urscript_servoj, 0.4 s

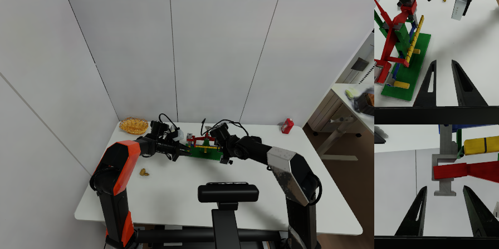R joints 45 118 -92 23 -39 -142, 407 -84 156, 81 -10 -58, 14 99 2, 46. L joints -19 107 -63 3 -60 42, 318 92 147, 9 -92 -39, -100 -9 0, 21. Camera -125 74 773, 70 4 -71, 5 -100 -1
servoj([0.7853, 2.0595, -1.6124, 0.4084, -0.6787, -2.4856]) # right
rq_move(123) # right
servoj([-0.3253, 1.8752, -1.0980, 0.0601, -1.0502, 0.7379]) # left
rq_move(195) # left

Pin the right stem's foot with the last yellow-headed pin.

servoj([0.8242, 2.0205, -1.6266, 0.5269, -0.7060, -2.4048]) # right
rq_move(175) # right
rq_move(197) # left
